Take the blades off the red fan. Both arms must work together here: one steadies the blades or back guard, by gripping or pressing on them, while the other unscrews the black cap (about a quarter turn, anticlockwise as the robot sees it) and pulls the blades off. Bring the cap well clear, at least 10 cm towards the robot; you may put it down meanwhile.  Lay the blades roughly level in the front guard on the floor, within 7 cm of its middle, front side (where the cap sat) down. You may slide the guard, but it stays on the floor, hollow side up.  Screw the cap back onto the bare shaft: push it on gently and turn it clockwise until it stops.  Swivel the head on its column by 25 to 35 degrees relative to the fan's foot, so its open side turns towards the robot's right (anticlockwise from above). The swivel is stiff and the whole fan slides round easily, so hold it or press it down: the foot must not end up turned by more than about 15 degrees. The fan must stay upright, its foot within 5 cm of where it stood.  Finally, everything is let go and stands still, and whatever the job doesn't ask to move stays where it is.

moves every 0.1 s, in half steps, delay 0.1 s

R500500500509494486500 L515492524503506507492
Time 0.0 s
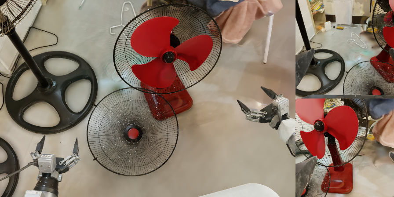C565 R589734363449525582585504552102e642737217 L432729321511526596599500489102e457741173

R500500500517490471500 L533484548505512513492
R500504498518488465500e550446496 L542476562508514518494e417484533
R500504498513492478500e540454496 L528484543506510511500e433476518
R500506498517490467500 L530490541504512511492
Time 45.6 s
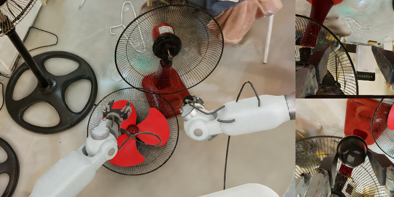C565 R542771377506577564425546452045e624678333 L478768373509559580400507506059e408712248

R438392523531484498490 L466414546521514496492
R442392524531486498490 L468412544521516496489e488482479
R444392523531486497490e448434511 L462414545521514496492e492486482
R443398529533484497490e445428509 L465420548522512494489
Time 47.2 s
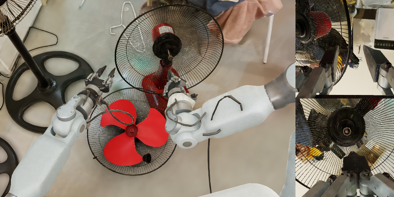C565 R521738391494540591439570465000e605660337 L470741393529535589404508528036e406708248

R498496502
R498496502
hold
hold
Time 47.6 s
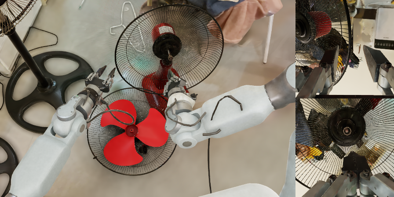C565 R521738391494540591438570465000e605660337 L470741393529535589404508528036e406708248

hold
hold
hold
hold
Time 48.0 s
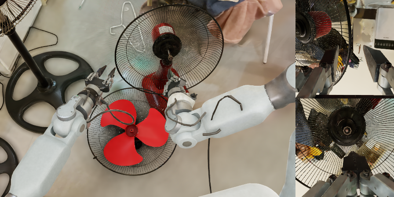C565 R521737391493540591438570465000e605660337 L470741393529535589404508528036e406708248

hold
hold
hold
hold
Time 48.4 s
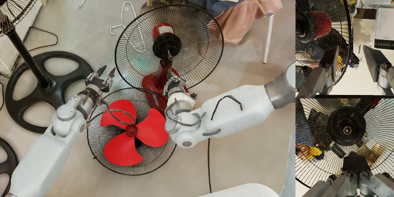C565 R521737391493540591438570465000e606660337 L470741393529535589404508528036e406707247

R503510486491498504500 L494512472489496502500
R504522472482498508500 L489524445479492504500
R507522469482498508500 L493518439479492504500
R503524466482496508514e523482489 L499520440479492502500
R506528462478496509506e527480487 L497528436477490503500
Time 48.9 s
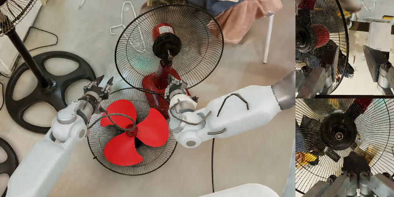C565 R521742386489550586435561455001e611659336 L467746383522549584403510520036e404705243

R509524469480498508500 L498528444481492504500
R509530469482498508500 L509536449479494502505
R506538464479496510505 L513550450477492501505
R507538467480496508506 L514548454479492504500
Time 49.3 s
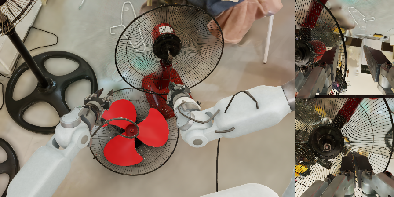C565 R522747380483561578433550446004e616658334 L467753373515562577401510512040e404704241

R509540469480498506512 L523554458479494504509
R509544467480498508510 L526558463479492502508
R510546465480498508507 L529564461477492501506
R509548467480498508512 L530566464479494502510
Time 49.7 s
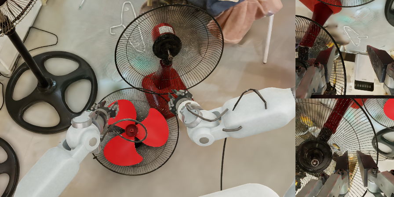C565 R523754375479568570431540440015e622660332 L471763367510572569401509505047e405706244

R510550465480496508510 L529566467479494502509
R511550468480498508507 L529568467479492504506e514512540
R511552466480498508513 L527566471479492504509e515508542
R509552467478498508511 L527564471479492504508
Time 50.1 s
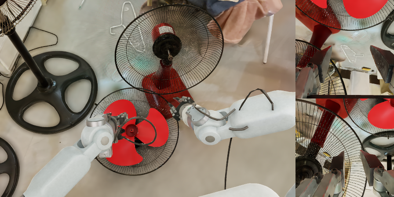C565 R524763369473576559431527433026e628664330 L477776361505582557400508498057e408710251

R513552470478498508508 L524564472481492502506
R514550472480498508513e534530485 L527566471481492502510
R515552470480498508511e532534484 L525570469479490504509
R513552468480498508508 L527568469479490504506
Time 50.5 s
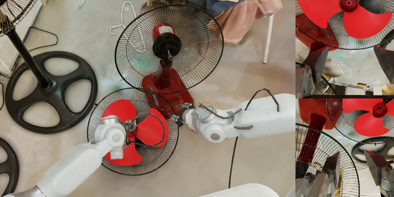C565 R526773362465582546431511428043e634669327 L483790356500590544401504491070e413715259

R511550470480498508513 L525568471479492502509e527516538
R513552470480498506511 L523570470479492502508e527514536
R514552472480498506508 L518568475481492504506
R515552470480498508513 L519568479483492503508
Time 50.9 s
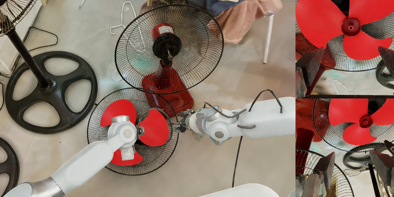C565 R526781357460585535433499426054e638673325 L488801351497595532401502486078e419719265

R515552470480500508512 L516574481483492503506
R514550474480500506508 L512572480485494503500
R510534484487500503500 L507548487491496502500
R511528488489500502511e512522492 L501540494496496501500
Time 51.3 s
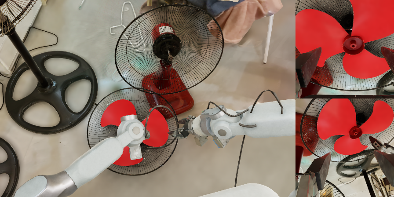C565 R528790352455586523434485426065e640677324 L492815349494597522402498482085e425724271

R508526483489498504511e512522492 L500538502e510502510
R508526483491500504508 L502538500e510502512
R507522487493500503500 L496530501
R507520487492500500500 L499522504
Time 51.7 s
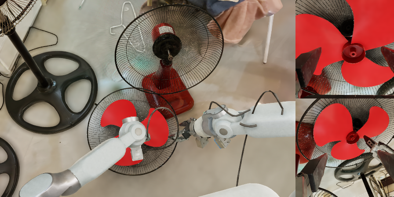C565 R528794349452586518435479427075e641679323 L492821349494597522402498481085e427725272

R506516491494500501500 L500520500
R506514491 L502520498
R504514489496500501500 L500520498498500500500
R504514491494500501500 L500518498
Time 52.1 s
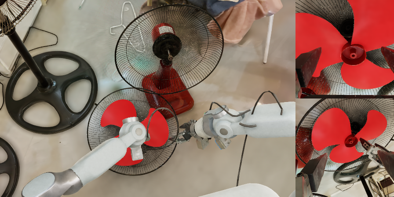C565 R529796348451586515436476427075e641680323 L492825350494597522402498481085e429726273

R506514493494500501500 L500518498
R506510493 L502512498
R506506493 L503508497
R503504495 L501504496
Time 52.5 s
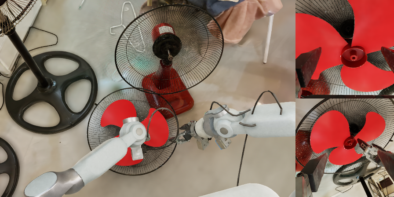C565 R529798348450586513436474428075e641681323 L491826351493597521402497481085e429727273

R503504495 L501504496
R503504495 L501504494
R503504495 L501504494
R503504495 L501502496e499494506
R503502497 Le499494506
L497498503
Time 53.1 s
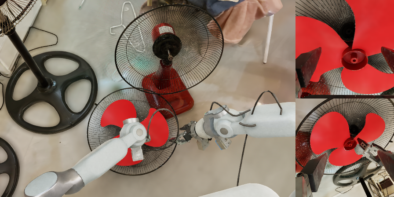C565 R529798347451586513436474428075e641681323 L492827350494598521402498481085e429727273

L499498504
hold
hold
L490510527507498504500
L482524553515498505500
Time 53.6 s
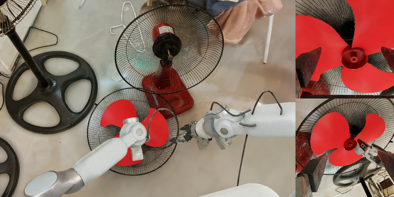C565 R529798347451586513436474428075e642681323 L491827351493597522402497481085e430727274

L484524544511500504500
L484528537511500506500
L485528542513500507500
L489528534509500504500
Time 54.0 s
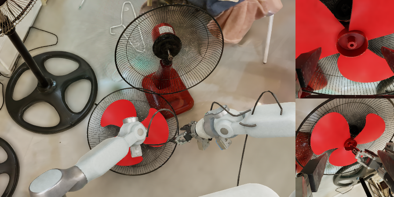C565 R529798347451586513436474428075e642681323 L488831362489594533402496480085e432728276

L490518516
L494520511503498503500
L497524512
L501528506
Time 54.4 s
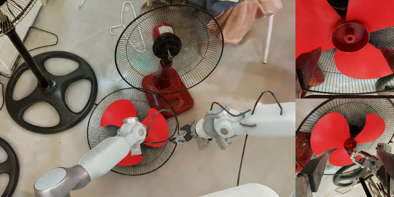C565 R529798347451586513436474428075e642681323 L487835366488592537402495479085e435729277

L495520505502500500500
L497518503
L500520498
L500520498
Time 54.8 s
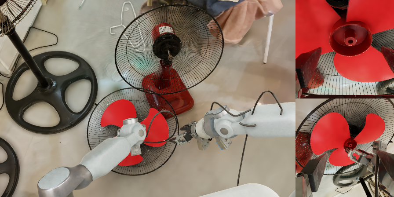C565 R529798347451586513436474428075e642681323 L486838367487592538402495479085e436731277

L502518498
L500516498
L502512498498500500460
L502506498498500500460
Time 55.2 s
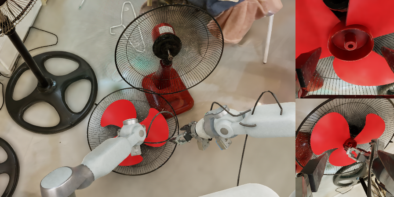C565 R529798347451586513436474428075e642681323 L485841368487592537402495479075e438731278

L503504497500500500460
L503502497500500500460
L503502497500500500460
L503502497500500502460
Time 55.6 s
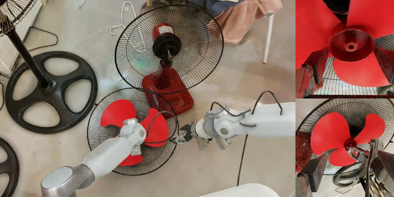C565 R529798347451586513436474428075e642681323 L486841368487592537402495479064e438732278

L500502498
hold
hold
hold
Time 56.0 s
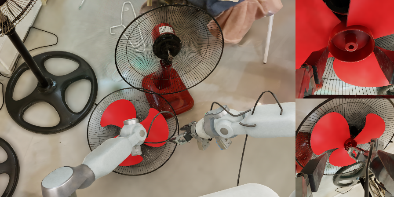C565 R529798347451586513436474428075e642681323 L486841368487592537402494479064e438732278

hold
L502488500
L502472502
L502446509
L499424516
R476518497503506495500 L502416519
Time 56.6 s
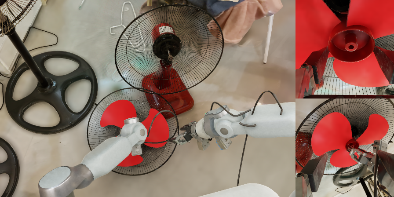C565 R529798347451586513436474428075e639682324 L486834367486592536402493479064e436729278

R452536494508512490500 L503418513
R436540482508512490500 L502424511
R438542483506514489500 L478436516502504498490
R437542487506514489500 L457444519502508498490
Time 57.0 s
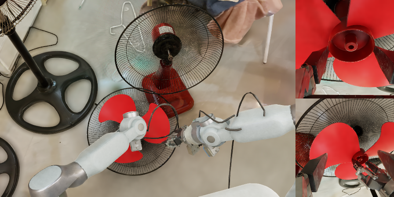C565 R522805346459589521428482433075e630687330 L486822368487592536402494480064e431725277

R439540489508512490500e417562525 L441450518502506500490
R444542492508512490500e421564518 L439466520502508498490
R444544492506514491500 L436480521502510498490
R444542496506514491500 L418490519502508500490
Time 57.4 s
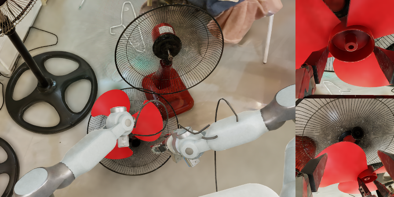C565 R509814344469590530420493440076e612699335 L474816370491592537401495487064e424719274

R465526499505508495500 L446492515
R471528504505506495500 L446492515502504502490
R469538510506510493500 L441492516502510500490e480460500
R454544502506510493500 L414490518502508502490e474452498
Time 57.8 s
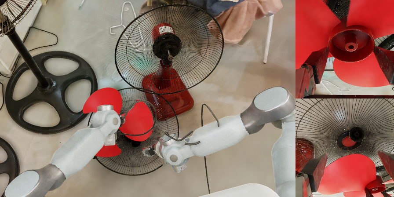C565 R503820343475591534417498444076e601705336 L466816371493592538400496492064e420715272

R472528504503506497500 L435488517
R479528512e480534488 L446490515500504500490
R480534518502504498500e483538484 L448492515500508498490
R477538513 L425490517502506502490e485462503
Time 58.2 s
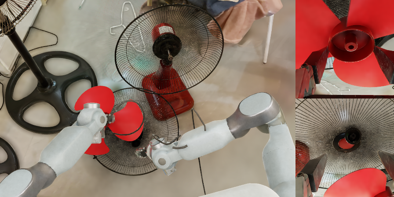C565 R497827345478590537415501447076e592713334 L452816373495592538400495498064e417708272

R479532510 L437490515e490460508
R492516510 L466490513
R492516510500502498496 L484490509
R488520510e495528487 L497492505
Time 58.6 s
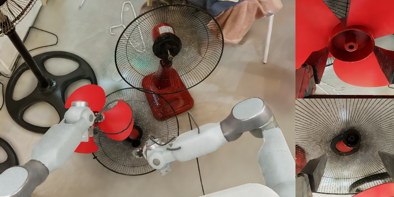C565 R494832346479591537415502448075e589717332 L445816374495592538400494500064e415704273

R488522510e497532483 L498492508e500478510
R492520507 L498490508e499474514
R492516509 L498490510
R488512508 L501494506
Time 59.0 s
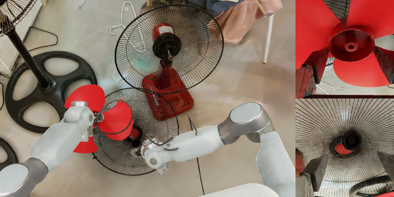C565 R493835347480591537415502448073e588721330 L444815375494592539400494500064e415701274

R492512509
R492512507e503522488 Le501478513
R495510505e505524487 Le501474515
R498508502 L498496502
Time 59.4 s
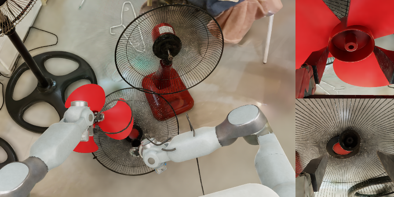C565 R491837348479591537415502447073e587723329 L445815375495592539400495499064e416700274

R501502506
R501500506
hold
hold
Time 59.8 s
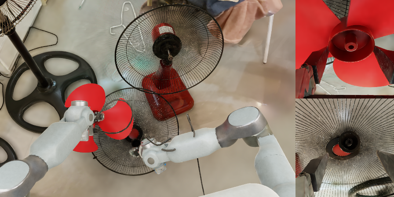C565 R491838348480591537415502448073e587725328 L445814375495592539400494500064e416699275

hold
hold
hold
hold
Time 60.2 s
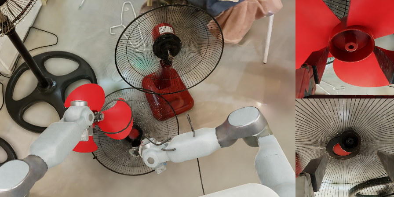C565 R491838349480591537415502448073e587725328 L444814375495592539400494499064e416698275

hold
R494520507502502502495
R488540516502506502495
R494532511
R496528511502504500495
R493528515502504500495e492530478
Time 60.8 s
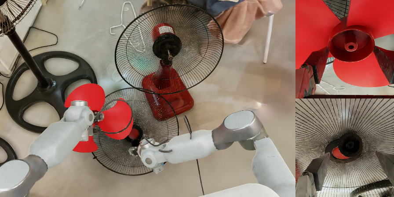C565 R490843351480590538413502450068e584728325 L445814375495592539400494499064e416698275

R494532511e491534474
R494528507
R494520507500502500500
R494516507
